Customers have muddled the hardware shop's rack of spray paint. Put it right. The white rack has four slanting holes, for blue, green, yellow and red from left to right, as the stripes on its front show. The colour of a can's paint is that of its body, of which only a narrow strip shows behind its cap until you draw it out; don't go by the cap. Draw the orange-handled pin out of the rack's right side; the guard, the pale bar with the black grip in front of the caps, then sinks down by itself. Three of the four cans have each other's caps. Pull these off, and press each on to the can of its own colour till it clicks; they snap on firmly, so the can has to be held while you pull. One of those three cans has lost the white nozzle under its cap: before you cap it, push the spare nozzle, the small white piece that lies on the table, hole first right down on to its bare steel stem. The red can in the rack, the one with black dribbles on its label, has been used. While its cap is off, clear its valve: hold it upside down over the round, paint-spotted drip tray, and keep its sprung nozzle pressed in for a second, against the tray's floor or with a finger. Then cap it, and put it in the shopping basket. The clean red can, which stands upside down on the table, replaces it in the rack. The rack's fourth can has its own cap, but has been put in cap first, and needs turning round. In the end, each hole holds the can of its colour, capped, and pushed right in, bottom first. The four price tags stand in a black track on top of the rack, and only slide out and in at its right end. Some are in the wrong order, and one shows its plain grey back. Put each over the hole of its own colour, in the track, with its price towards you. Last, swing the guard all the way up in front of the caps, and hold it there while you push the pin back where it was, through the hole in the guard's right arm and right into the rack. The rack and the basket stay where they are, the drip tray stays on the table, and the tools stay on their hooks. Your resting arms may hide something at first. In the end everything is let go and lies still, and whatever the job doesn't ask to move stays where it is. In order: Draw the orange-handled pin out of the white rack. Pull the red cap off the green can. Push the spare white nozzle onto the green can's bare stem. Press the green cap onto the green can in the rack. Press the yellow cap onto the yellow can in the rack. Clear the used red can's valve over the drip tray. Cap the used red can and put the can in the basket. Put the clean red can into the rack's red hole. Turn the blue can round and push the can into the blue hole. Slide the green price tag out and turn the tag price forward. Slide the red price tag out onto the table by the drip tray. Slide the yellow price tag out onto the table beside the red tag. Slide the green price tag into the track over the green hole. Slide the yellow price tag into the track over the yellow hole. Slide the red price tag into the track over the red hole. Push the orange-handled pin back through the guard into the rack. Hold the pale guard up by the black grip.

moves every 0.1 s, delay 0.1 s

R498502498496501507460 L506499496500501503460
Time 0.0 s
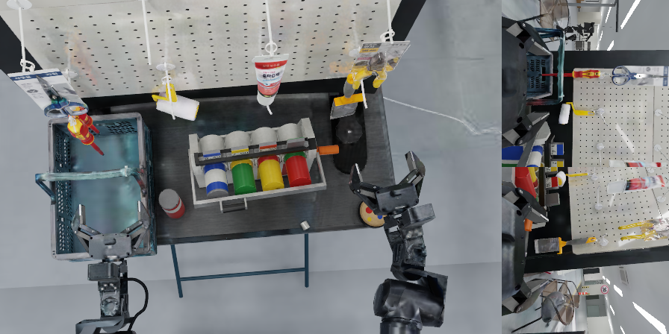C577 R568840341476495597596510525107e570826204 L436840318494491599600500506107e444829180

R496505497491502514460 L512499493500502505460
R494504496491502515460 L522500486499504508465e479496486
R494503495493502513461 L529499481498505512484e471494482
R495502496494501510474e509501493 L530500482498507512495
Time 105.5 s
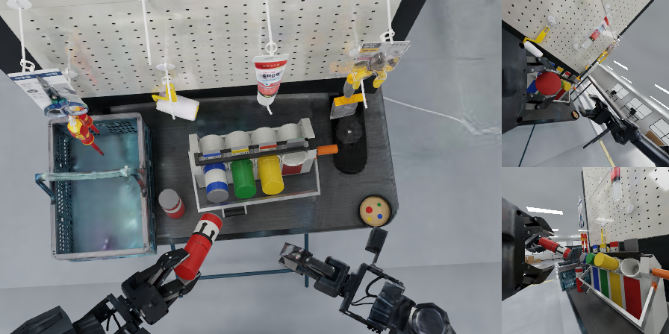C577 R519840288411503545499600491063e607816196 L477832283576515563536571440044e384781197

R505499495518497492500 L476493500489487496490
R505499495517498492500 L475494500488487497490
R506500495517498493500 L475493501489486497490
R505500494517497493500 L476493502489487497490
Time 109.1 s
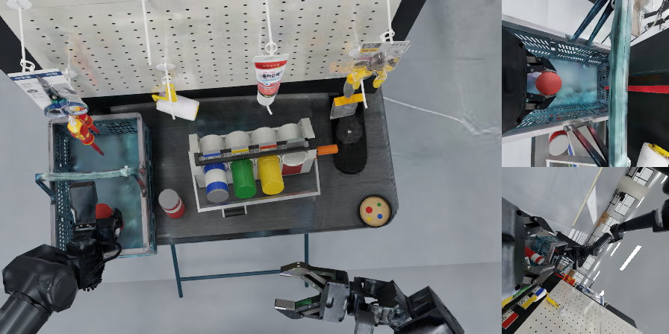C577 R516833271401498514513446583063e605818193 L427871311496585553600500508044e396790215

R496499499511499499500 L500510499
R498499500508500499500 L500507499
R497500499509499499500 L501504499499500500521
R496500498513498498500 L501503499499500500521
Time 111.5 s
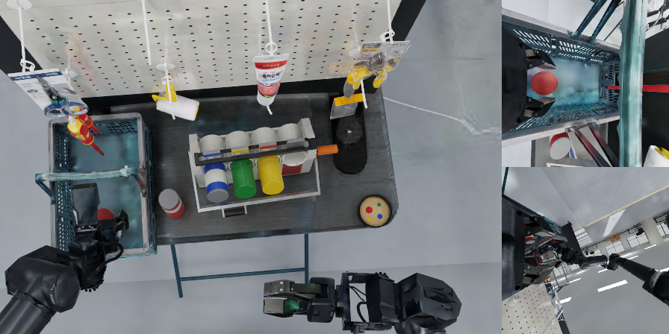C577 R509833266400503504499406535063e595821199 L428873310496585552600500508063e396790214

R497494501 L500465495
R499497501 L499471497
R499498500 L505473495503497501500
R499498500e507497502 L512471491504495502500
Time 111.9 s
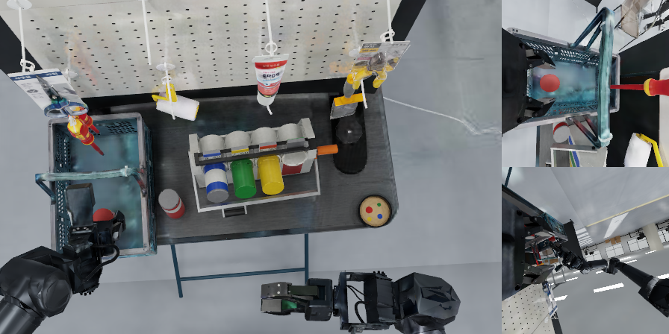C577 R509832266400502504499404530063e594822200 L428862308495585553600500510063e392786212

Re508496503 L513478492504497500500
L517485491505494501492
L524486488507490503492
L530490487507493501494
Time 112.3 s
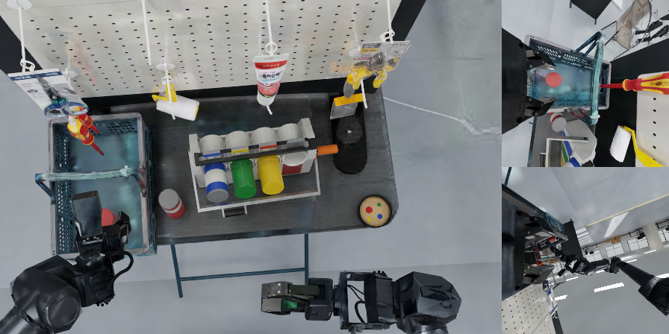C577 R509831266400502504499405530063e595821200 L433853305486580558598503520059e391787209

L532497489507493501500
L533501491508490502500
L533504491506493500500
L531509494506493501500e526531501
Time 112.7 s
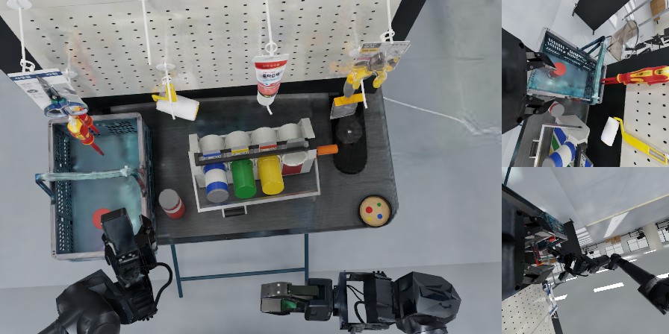C577 R508831266400502504499405530063e596821200 L445850302476572565595503532056e397795210

Re507496502 L531512499508490502500e535536503
Re507496503 L533516497506491500500
L530519499506491501500
L527518503506491502500
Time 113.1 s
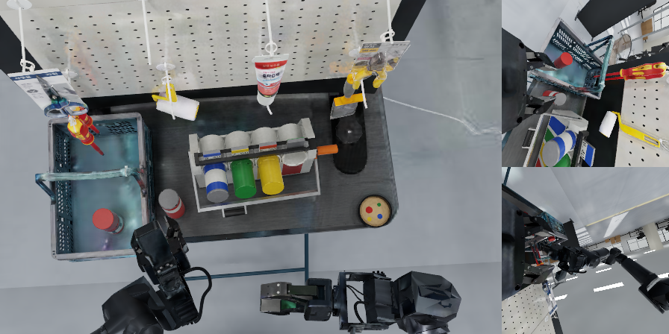C577 R508831266400502504500405530063e597820201 L456854302465563569589501545056e409807211

L526518501504494501500
L515515506502496501500
L506515508e519511498
L502511509e515510496
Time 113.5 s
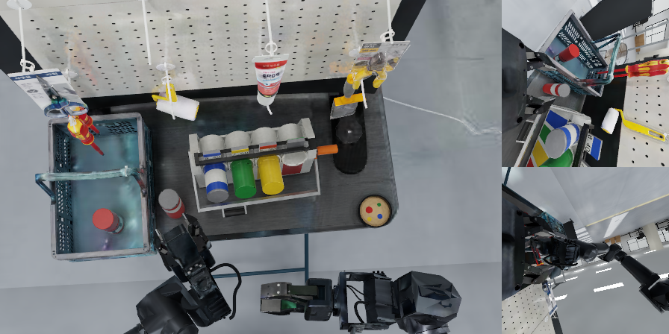C577 R508831266400502504499405530063e597820201 L464860305458558570586500551056e421814213

L501510506500498499500
L501508505
Re505497502 L501505504
Re506497502 L499503504
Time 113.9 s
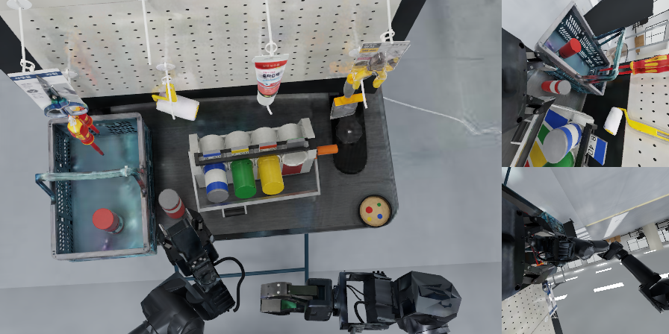C577 R508831266400501504500405530063e597820201 L465864307457558569585500552056e426817212

L499503506
L499504506e508505497
L499503506e509506496
L499504501
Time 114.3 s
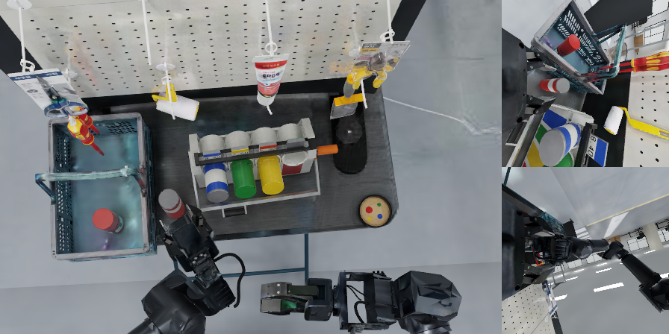C577 R508831266400502504499405530063e599819201 L465865309457558570585500552056e428817213

L499502500
hold
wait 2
L496507509
L494513517501500500500
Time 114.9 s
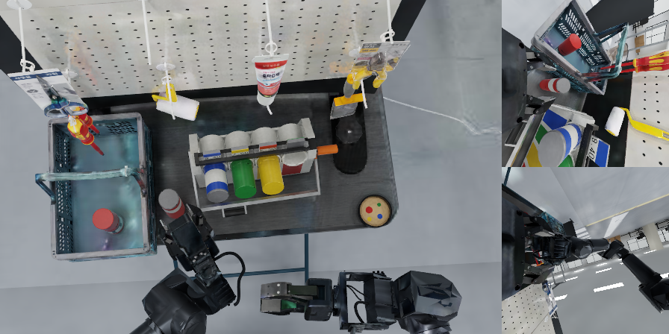C577 R508831266400502504499405530063e599819201 L465867310458558569585500552056e429818212

L490514521
L489513520
L490510516
L492508513
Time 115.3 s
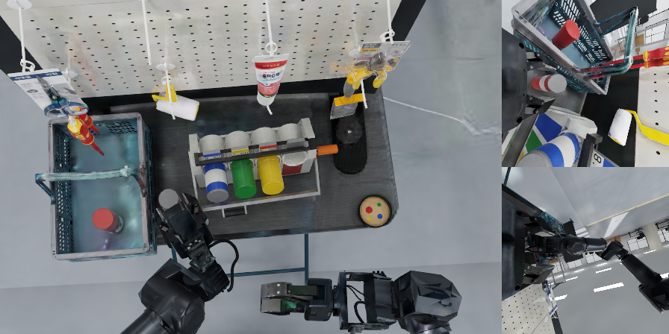C577 R508831266400502504499405530063e599819201 L462873317458558570585500552056e432818215

L496503507501499500460
L498500503501499500460
L500499501500500500460
L499499501500500500460
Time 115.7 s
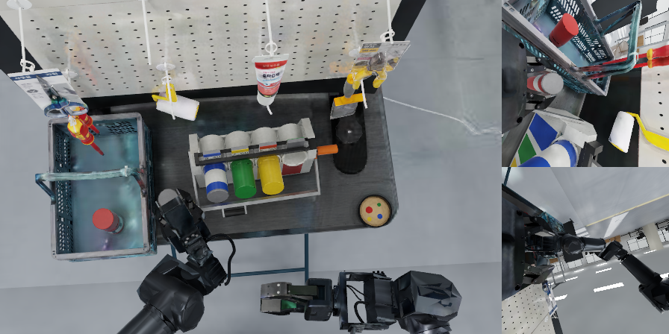C577 R508831266400502504499405530063e599819201 L461874320457557570585499553044e434818216

L499499501500500500460
L499499501500500500460
L501495496
L503491492
L507484483500500499490
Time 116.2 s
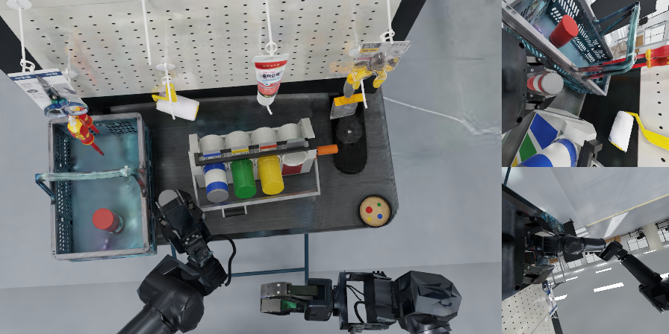C577 R508831266400502504499405530063e599819201 L461873319457557570585500553044e433818216

L510480477500501498490
L510481479500503492490
L508484481499505488490e480503478
L504485485499506485490e478501477
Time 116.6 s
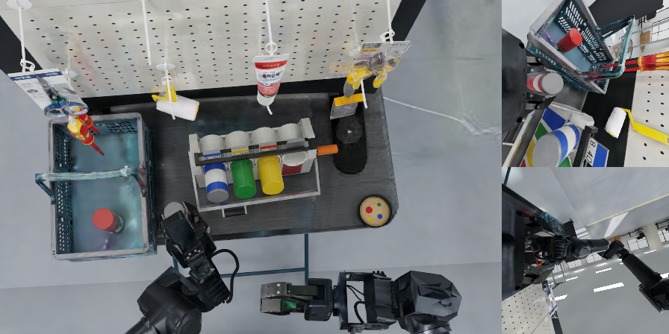C577 R508831266400502504499405530063e599819201 L465867311462560570586496551044e428818212

L503488486499506482490
L501487487500506483490
L501487488499506483490
L502487488499506483490
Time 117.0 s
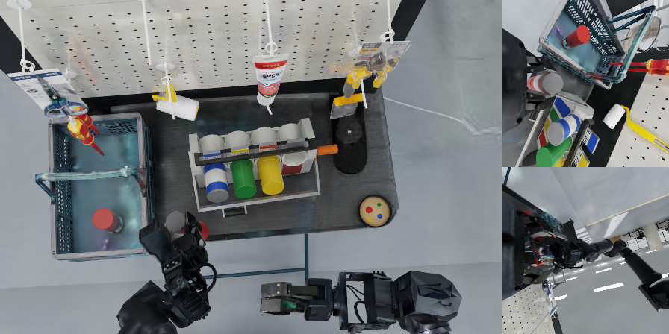C577 R508831266400502504499405530063e599819201 L468862305487569572587473541044e417817202

L501486488500506484490
L502487487499507484490
L502487487499507483490
L501487489499506483490
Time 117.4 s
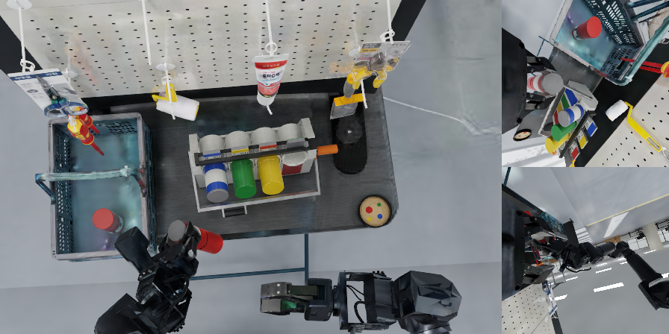C577 R508831266400502504499405530063e599819201 L471857300513570570581451533044e408813196

L501488490499506484490
L502489492499506484490
L502490494499506484490
L502490495499506484490
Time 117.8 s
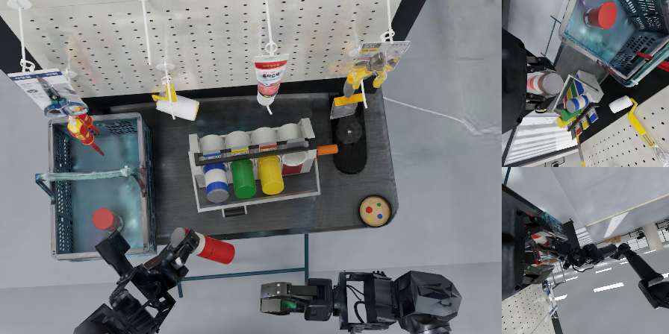C577 R508831266400502504499405530063e599819201 L473853296535566567570435528044e402809191

L501491496499506484490
L501491496499506483490
L501492496499506483490
L501492497499507484490
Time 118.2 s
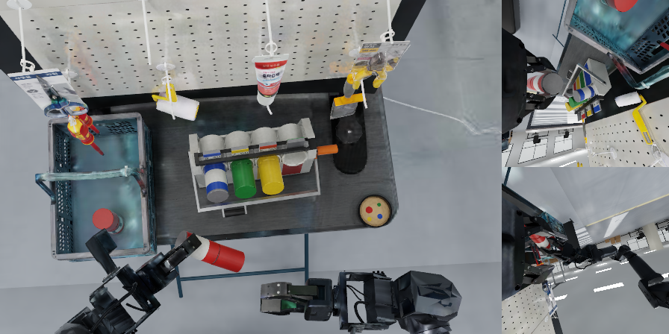C577 R508831266400502504499405530063e599819201 L476848293560553561551417522044e398805190

L502491497499507484490
L502489499499506484490e503502505
L502490498499506483490e505504506
L503489499499506482490
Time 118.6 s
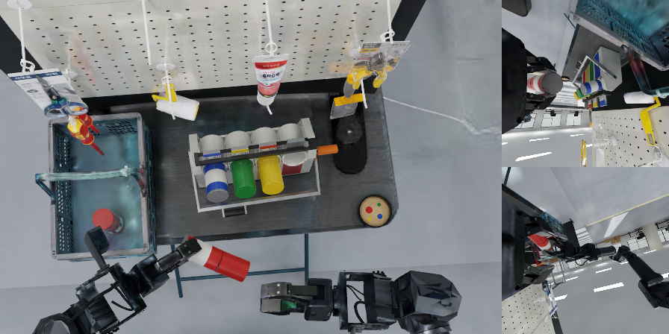C577 R508831266400502504499405530063e599819201 L478845290577537552532407519044e398805191

L503489499498506483490
L505489498499506483490
L505489498499506483490
L505490498498507483490
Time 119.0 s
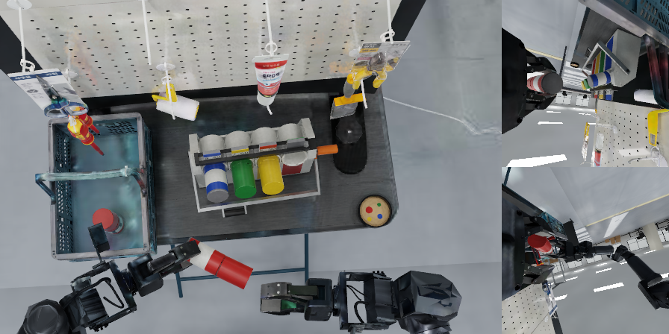C577 R508831266400502504499405530063e599819201 L480841288588517544509402519044e400806196

L505489498499507482490
L503492501500503490490
L501497503
L500497502
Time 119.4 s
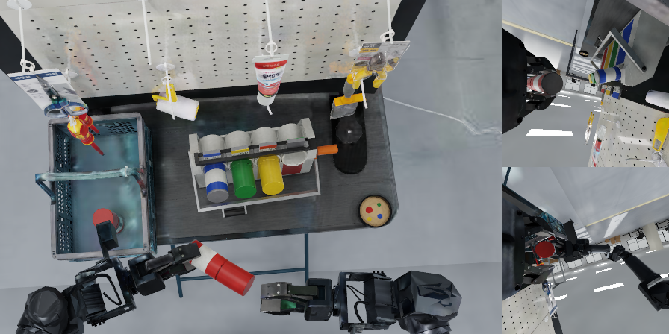C577 R508831266400502504499405530063e599819201 L481839287593501537493402520044e405808201

L500497502
L500497501
L501497501
L501497501
L501497501
L500497501
L500497501
L500497500
L500497500
L500498500
